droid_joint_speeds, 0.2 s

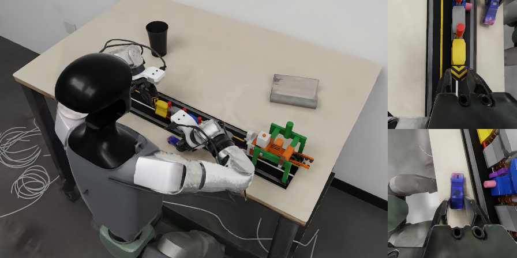R joints -52 -39 57 -11 40 50 30, 260 1 17, 9 59 -80, 99 -14 0, 27. L joints -75 52 -86 53 -39 -6 -77, 345 175 50, 1 -46 -89, -100 -4 1, 26. Camera -354 -464 923, 56 39 -73, 57 -82 0

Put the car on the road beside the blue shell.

[0.00, 0.00, 0.01, -0.01, 0.00, 0.00, 0.00, 1.00, 0.01, -0.03, 0.00, 0.02, 0.00, -0.02, -0.01, 1.00]
